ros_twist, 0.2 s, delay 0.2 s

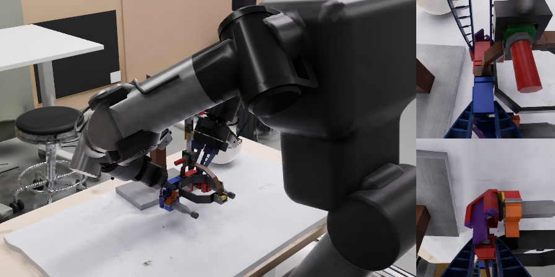R 419 -47 93, 0 53 -85, -100 -1 -1, 22. L 419 45 89, 1 -79 -61, -100 0 -2, 22. Camera -554 884 768, 65 -65 -40, -71 -70 0

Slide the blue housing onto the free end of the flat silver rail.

right_twist: {linear: {x: 0.000, y: 0.000, z: 0.000}, angular: {x: 0.00, y: 0.00, z: 0.00}}
right_gripper: {position: 0.000}
left_twist: {linear: {x: -0.004, y: -0.005, z: 0.002}, angular: {x: 0.00, y: 0.00, z: 0.00}}
left_gripper: {position: 0.037}
